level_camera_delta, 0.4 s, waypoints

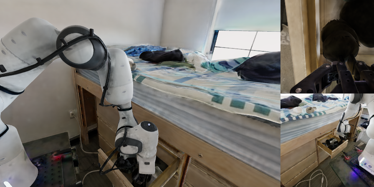R 55 678 453, -1 100 0, 72 0 69, 13. Camera 176, 2 40 92, 100 -6 0

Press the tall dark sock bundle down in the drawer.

R485432493502477496487
